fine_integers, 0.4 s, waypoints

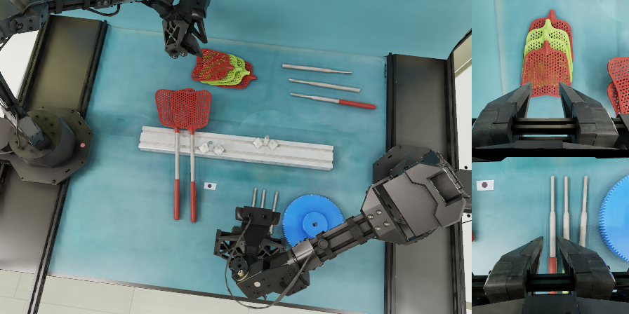R -159 -62 45, 55 2 -84, -1 -100 -3, 19. L 292 109 93, -7 -56 -83, -100 8 2, 35. Camera -239 -27 897, 29 2 -96, 11 -99 1
-15912,-6229,4510,-29870,352,-8894,1922,29179,10941,9327,17943,-19330,5258,3474

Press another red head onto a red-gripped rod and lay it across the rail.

-15701,-6404,3982,-29990,465,-8965,1826,29182,10938,9343,17930,-19339,5275,3520
